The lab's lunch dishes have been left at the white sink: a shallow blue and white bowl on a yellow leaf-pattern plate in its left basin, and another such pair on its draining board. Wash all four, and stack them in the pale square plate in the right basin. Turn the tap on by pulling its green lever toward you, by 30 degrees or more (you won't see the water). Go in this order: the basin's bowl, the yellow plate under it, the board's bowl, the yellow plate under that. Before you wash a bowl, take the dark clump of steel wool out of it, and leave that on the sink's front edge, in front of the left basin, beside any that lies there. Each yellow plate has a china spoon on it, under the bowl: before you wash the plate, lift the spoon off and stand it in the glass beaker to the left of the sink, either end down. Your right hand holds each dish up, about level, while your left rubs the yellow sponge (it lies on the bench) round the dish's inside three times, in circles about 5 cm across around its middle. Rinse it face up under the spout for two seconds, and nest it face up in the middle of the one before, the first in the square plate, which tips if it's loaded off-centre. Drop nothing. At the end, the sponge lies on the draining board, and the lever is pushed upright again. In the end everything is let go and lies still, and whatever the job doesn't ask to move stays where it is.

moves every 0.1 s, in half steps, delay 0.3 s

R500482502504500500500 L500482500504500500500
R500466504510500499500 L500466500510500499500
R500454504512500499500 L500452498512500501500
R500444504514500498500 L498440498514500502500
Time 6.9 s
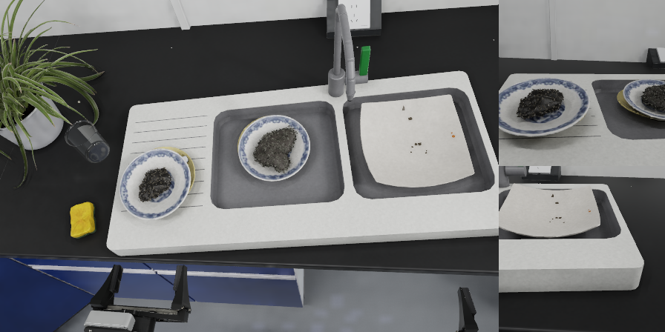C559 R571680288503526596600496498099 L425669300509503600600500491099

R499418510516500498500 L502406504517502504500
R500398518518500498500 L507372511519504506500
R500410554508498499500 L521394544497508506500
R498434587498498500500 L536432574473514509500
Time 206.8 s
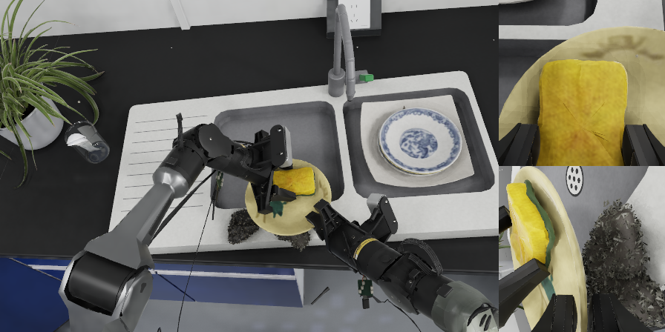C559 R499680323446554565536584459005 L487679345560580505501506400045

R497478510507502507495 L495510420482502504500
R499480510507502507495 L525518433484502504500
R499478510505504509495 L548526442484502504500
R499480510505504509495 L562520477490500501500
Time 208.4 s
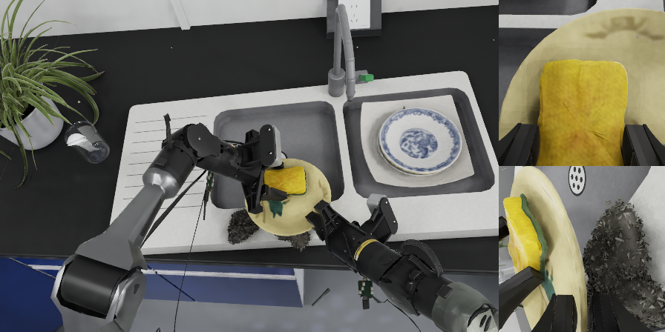C559 R499680323446553565535585460005 L483678345560580505501506400045

R501476512507504509495 L537518437484500504500
R501478512505504509495 L533482472492492501500
R499478510505504509495 L519446506500480500500
R499476512505502508495 L505420530506474497500
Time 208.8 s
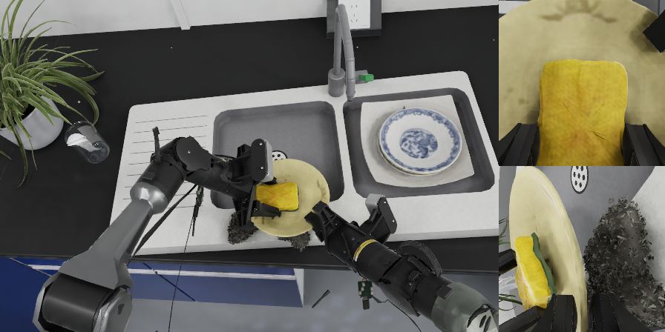C559 R499680322445553565536585462005 L481678336559581501501501400045

R499482510505502506495 L502406538508470497500
R501488510502502504495 L500436522504480498500
R501488510 L501468506500490500500
R501488510 L500492496
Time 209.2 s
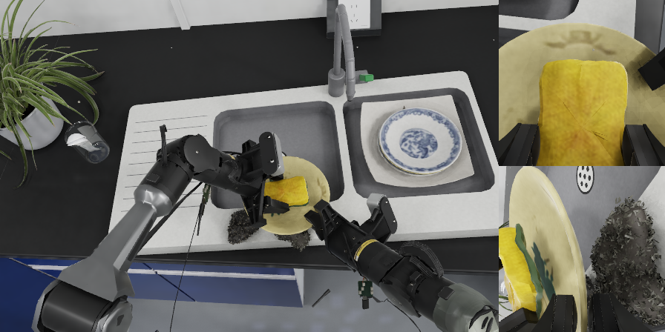C559 R498678323445551566534586462005 L485670337558581508511502401045

R501490510 L500496496
R501490510 L500496496
R501490510 L502496496
R501490510 L502496496
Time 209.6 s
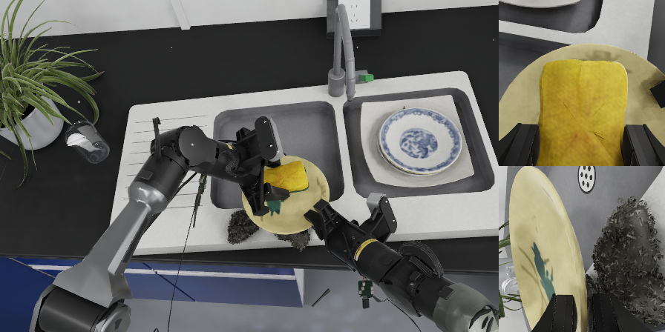C559 R498678323444551566534586462005 L485665339558580513517503402045

R501490510 L500496498
R503490508 L500496498
R503492508 L500496498
R503494508 L500496498
R501494508 L500496498
R501494506 L500496498
R501494506 L500496498
R501494506 L500496498
R501494506 L500496498
R501494506
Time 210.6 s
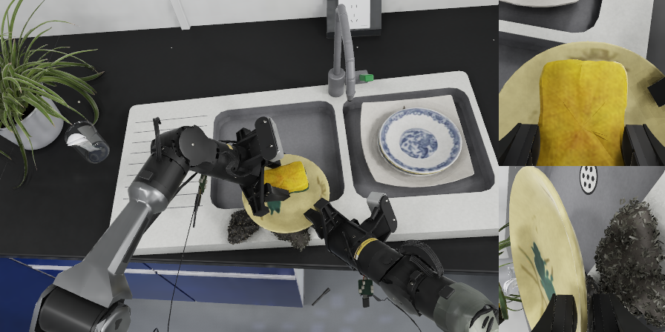C559 R498678323444550566533587462005 L485665339558581512517503402045

R501494506
R501494506
R501494506
R501494506
R501494506
R500496504
R500498502
hold
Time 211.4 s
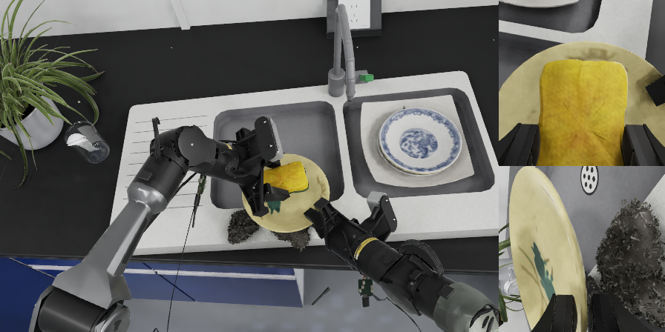C559 R498678323444550566533587463005 L485664339558581512517503402045

hold
R510498515500506500495 L485504508500490500500
R521496528500510500495 L467506514498482502500
R544498549498516498495 L431508530498460504500
R562504566496522496495 L398512545497440506500
R582506583493528495495 L365512557497422508500
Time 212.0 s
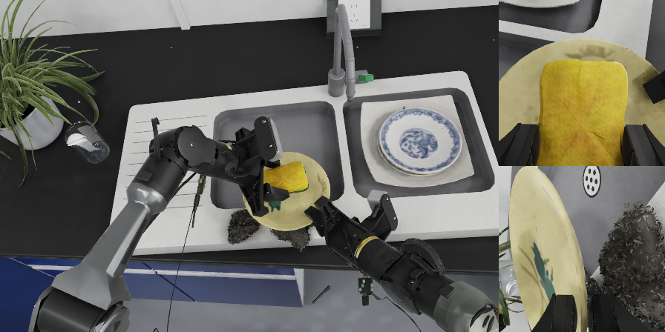C559 R499677325445549568532587463005 L484664339558581513519503402045

R595510594491534495495 L348510563499414508500
R595508590489532495495 L340508566499410506500
R585506581491528495495 L338508566500410504500
R561508558492520497495 L336520566498414502500
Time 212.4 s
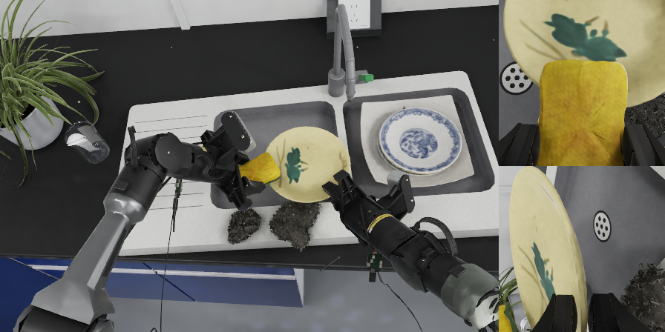C559 R509674337455549575526587459005 L468664344548583528548502412045

R542510538494512497495 L334532565498416502500
R522512518494506497495 L344558560498432502500
R511512505494502497495 L355584556500446502500
R504512500 L376618546500468504500
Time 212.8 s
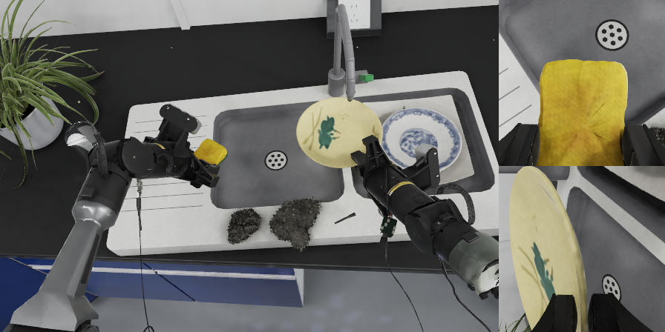C559 R523673350467551580520586454005 L444664352528585545584501445045

R502510500 L394634540501484506500
R502510500 L419632531503494508500
R504510500 L436624523503498508500
R504510500 L457594515503500508500
